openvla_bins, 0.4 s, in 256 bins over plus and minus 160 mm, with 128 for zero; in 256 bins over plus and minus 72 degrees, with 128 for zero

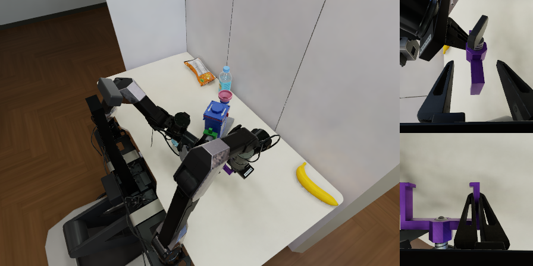R 129 138 875, -3 44 90, 68 66 -31, 8. L 49 93 863, 82 58 0, -51 73 46, 56. Camera 831, 0 -64 -77

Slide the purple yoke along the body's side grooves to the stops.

128 128 128 128 128 128 0 128 128 128 128 128 128 145
